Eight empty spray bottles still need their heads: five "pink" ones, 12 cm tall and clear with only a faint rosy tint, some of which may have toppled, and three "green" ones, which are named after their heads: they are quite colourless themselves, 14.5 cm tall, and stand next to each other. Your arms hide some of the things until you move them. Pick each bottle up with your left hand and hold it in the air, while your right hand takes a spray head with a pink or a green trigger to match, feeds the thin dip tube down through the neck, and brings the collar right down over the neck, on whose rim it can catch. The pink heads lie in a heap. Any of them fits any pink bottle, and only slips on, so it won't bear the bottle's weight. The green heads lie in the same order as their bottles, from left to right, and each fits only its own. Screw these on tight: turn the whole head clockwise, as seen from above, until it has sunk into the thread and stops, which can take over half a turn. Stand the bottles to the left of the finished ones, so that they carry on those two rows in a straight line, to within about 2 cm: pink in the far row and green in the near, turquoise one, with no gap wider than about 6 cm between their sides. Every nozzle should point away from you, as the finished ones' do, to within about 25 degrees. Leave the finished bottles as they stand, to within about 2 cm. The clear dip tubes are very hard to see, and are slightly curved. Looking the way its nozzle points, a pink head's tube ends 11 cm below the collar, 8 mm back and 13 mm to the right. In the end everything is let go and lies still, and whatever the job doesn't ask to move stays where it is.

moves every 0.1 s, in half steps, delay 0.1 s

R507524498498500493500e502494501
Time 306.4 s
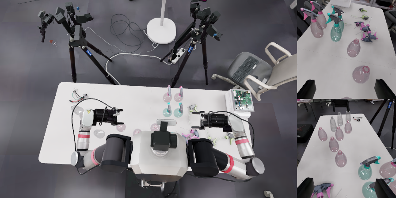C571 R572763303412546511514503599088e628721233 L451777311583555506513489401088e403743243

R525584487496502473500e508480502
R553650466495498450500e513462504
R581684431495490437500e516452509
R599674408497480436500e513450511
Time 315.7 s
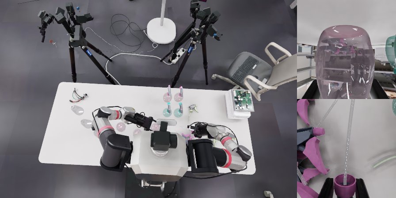C571 R593834294462592506521503598029e625733243 L513817299584544469534500594070e425738302

R502472501 L499470502
R500472500 L499472502
R502472501 L499472502
R502470501 L499472502
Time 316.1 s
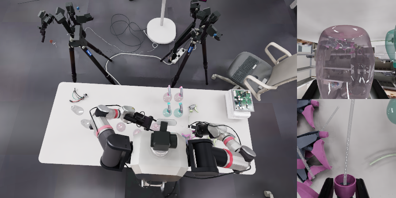C571 R593829294462593506521503598029e627728243 L513811299584544469534500594070e422734304

R502470501 L499470502
R503472499 L499470504
R503484499 L499482504
R502494501 L499494502
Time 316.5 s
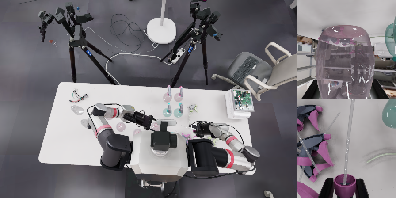C571 R593824293463593506521503598029e629725243 L513806299584544469535500594070e420730305

hold
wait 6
R488488524506494502490e501500511
R463450583520482504490e504498535
R430402646537466503490e505490563
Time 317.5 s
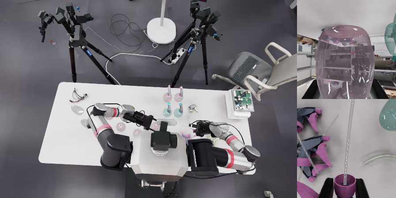C571 R590820300461592508516498599029e629723247 L513806299584544469535500594070e420730305

R409362672549456503490e504482579
R403346658552456502490e502474578
R417360616544462499490e500472565
R445406568528474498490e499480542
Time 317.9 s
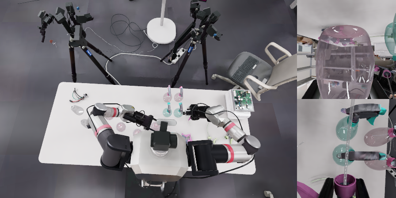C571 R572790331454585526488465593029e630720259 L513806299584544469535500594070e420730305

R479462525511488499490e498492518
R496492505
hold
hold
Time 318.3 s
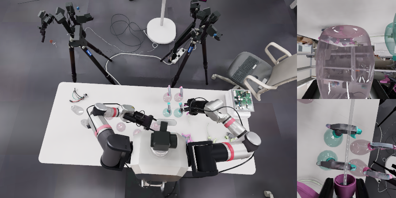C571 R569786334453584528483461590029e629718263 L513806299584544469535500594070e420730305

hold
R498500508503500499490e499502504
R488498524511496499490e494508511
R474496548523490499490e491514522
R460490571534486498490e485520535
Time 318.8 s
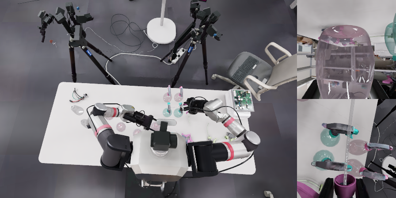C571 R567785339453582533479453586029e628720266 L513806299584544469535500594070e420730305

R445482587543480497490e477524547
R427472598550474495490e470524560
R406460604557468493490e462520572
R385444602566460492490e454512580
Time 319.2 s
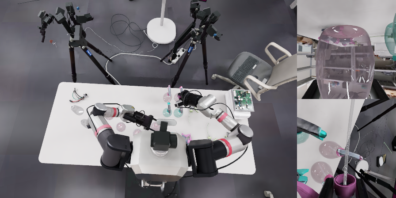C571 R552779359448568552464428559029e622723277 L513806299584544469535500594070e420730305

R368430592571454489490e448504584
R352418576574450484490e438494587
R338408553579446481490e431482589
R330404527582442480490e429470584
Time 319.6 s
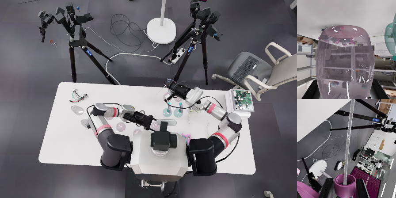C571 R523762376433542561444417497029e610722294 L513806299584544469535500594070e420730305

R330408500583438478490e424460579
R338416473581436478490e423450570
R355430456577438476490e427446558
R373446443573440475490e428444548
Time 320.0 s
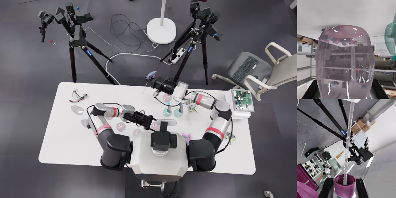C571 R489745372413522544451449430029e595713308 L513806299584544469535500594070e420730305

R394464437567444475490e433444537
R420478441555452478490e443448528
R441488448546460481490e454458519
R462496461534470486490e467468511
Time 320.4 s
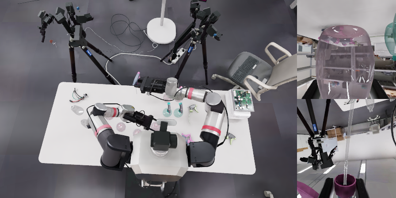C571 R472739360405523521477491403029e584704315 L513806299584544469535500594070e420730305

R478500476520482492490e479482506
R492502491508494496490e493494502
hold
hold
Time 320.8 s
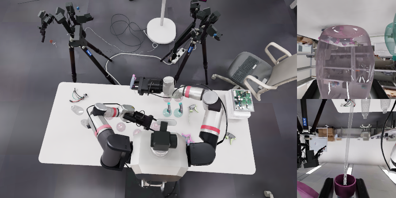C571 R469739357405525516484500401029e581701316 L513806299584544469535500594070e419730305

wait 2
L495496517498494499490e494496498
L479488560498476499490e478488491
L453478615498454499490e456476480
L420468653497440501490e440466470
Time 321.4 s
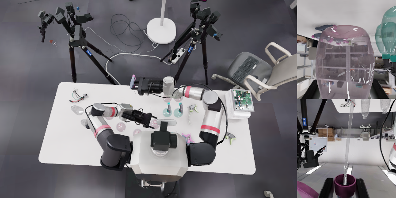C571 R469739357405525516484501401029e581701316 L509803311589543483519501598070e415727303

L391456671498432499490e436458463
L370448670500430500490e437452461
L366448648504436501490e447452462
L384450614506450500490e460460468
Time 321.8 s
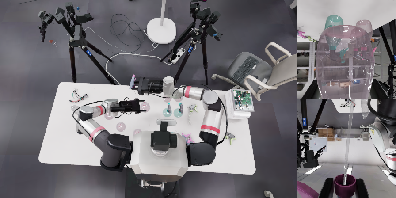C571 R469739357405525516484501401029e581701316 L484793346587543526471501596070e404719297

L424468566503470499490e477476480
L467488525500488500490e490492491
L492498504
hold
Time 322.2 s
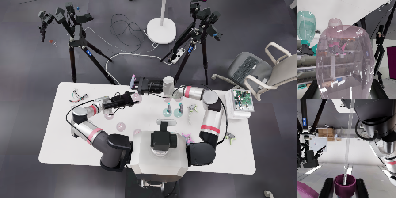C571 R469739357405525516484501401029e581701316 L475789354582542538459499591070e400715293

hold
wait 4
R500508500
R500514500499500502490
R501518503
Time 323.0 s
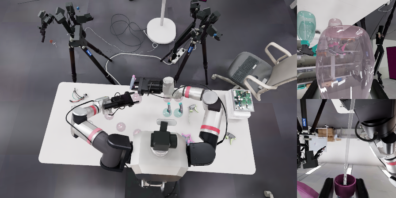C571 R469741356404525516484500401029e581702316 L475789354582542538458500591070e400715293

R501516503
R502516501
R500516500
R500518500
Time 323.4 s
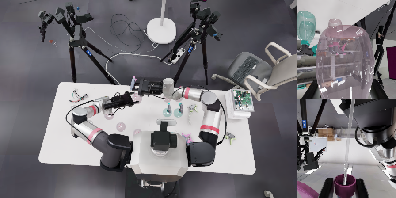C571 R469745356404525516484500401029e580706316 L475789354582542538458500591070e400715293

R500518500
R503522499
R503524499
R503526499
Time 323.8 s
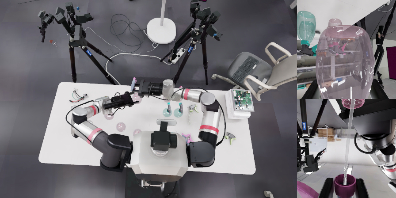C571 R470750356404525516484500401029e580709315 L475789354582542538458500591070e400715293

R503524497
R505524497
R504524499
R502514501
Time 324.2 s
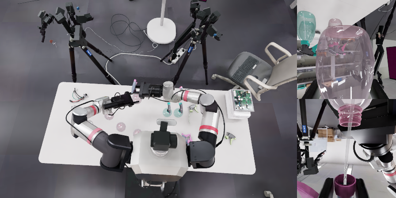C571 R471755355404525516484500401029e580713315 L475789354582542538458500591070e400715293

R503512499
R503514499
R503518499
R500514500
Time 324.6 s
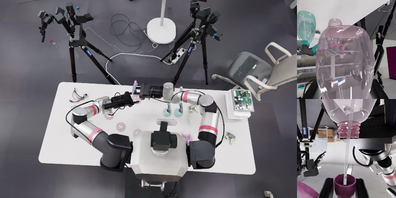C571 R471758355404525516484500401029e580716314 L475789354582542538458500591070e400715293

R502514501
R502512501
R502510501
R500508500
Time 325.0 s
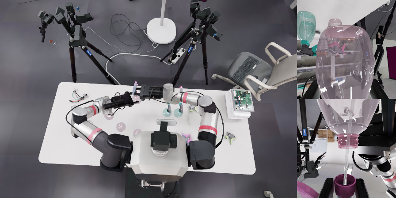C571 R471761355404525516484500401029e580718313 L475789354582542538458500591070e400715293

R502508501
R502508501
R502508501
R500506500
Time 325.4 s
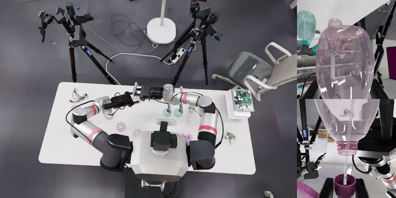C571 R471763354404525516484500401029e580719313 L475789354582542538458500591070e400715293

R500504500
R500504500
R502504501
R501504503
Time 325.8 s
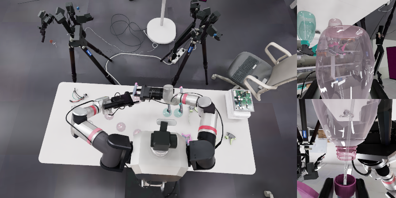C571 R472765354404525516484500401029e579720313 L475789354582542538458500591070e400715293

R499504502
R500504500
R500504500
R501504503
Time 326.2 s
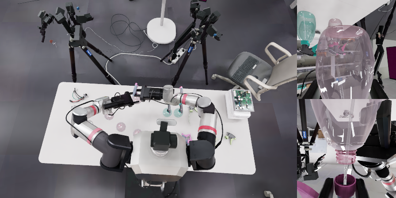C571 R472766354404525516484500401029e579721313 L475789354582542538458500591070e400715293

R502504501
R502504501
R500504500
hold
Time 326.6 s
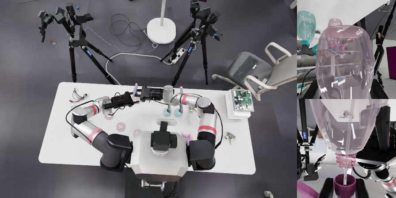C571 R472767354404525516484500401029e579722312 L475789354582542538458500591070e400715293

hold
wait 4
R501508496511502506490
R504516493522502511490
R505520491518502510490
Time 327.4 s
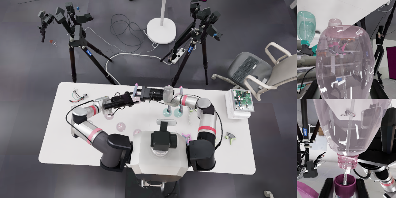C571 R472768353404519518483508402029e580727310 L475789354582542538458500591070e400715293

R502514494516500509490
R502512494518500510490
R504516495516500509490
R504512495511500506490e494512494
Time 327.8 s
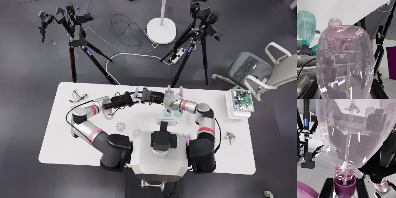C571 R473771352403510520483520404029e580735306 L475789354582542538458500591070e400715293

R501510498505502504490e494502500
R500510500503502503490
R499510502
R498506506499510502490
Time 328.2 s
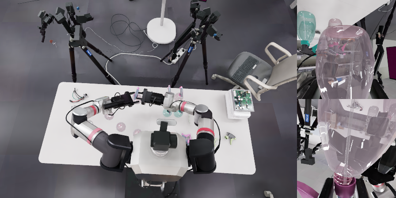C571 R473773352403508521481522404029e579738304 L475789354582542538458500591070e400715293

R496502507499518504490
R494502504496518507490
R497500503496510505490
R499500504488514498490
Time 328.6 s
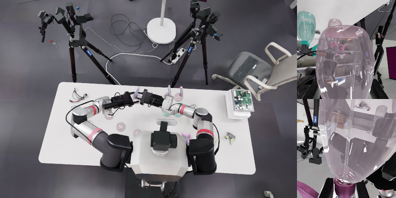C571 R472774353405505531470521407029e579743300 L475789354582543538458500591070e400715293

R498502506480520496490
R499500504484514497490
R499502502481512494490
R499504502471516491490
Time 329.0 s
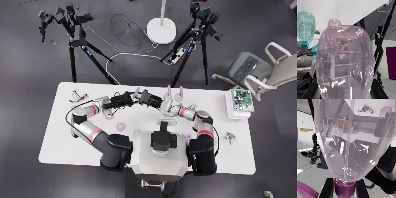C571 R472774354410514541461511409029e580747296 L474789354582543538458499591070e400715293

R502504501477520493490
R502504501487522496490
R503506499490522499490
R503506499494514500490
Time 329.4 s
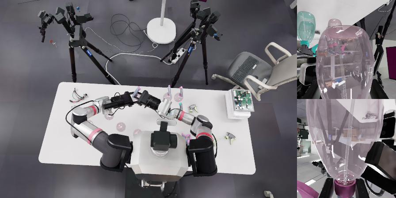C571 R472775354417523551448501415029e579753290 L475789354582542538458500591070e400715293

R501506498496506499490
R502506501
R503508499
R503510499500502500490
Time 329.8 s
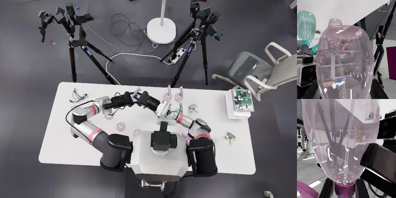C571 R472776354419523553445500416029e577756286 L475789354582542538458500591070e400715293

R500506500e492510487
hold
hold
hold
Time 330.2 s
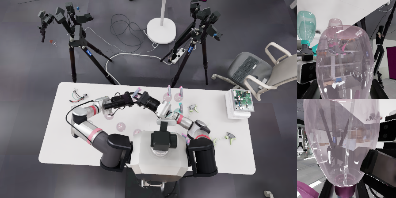C571 R472777354419523554445501417029e576757285 L475789354582542538458500591070e400715293

hold
R500500500500500500514
R500500500500500500510
R500500500500500500508
